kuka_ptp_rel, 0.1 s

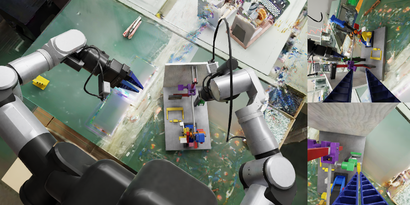R joints -87 -25 60 -58 -74 79 -82, 498 -7 183, 18 17 -97, 69 -73 0, 6. L joints -32 88 -45 -86 -21 -66 83, 348 235 257, 5 -88 -47, -44 40 -80, 29. Camera 118 25 1130, 24 15 -96, 53 -85 0

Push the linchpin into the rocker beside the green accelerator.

R: PTP_REL {A1 0.24, A2 0.25, A3 0.15, A4 0.34, A5 0.14, A6 -0.33, A7 -0.10}
R: GRIP(0.0)
L: GRIP(29.6)
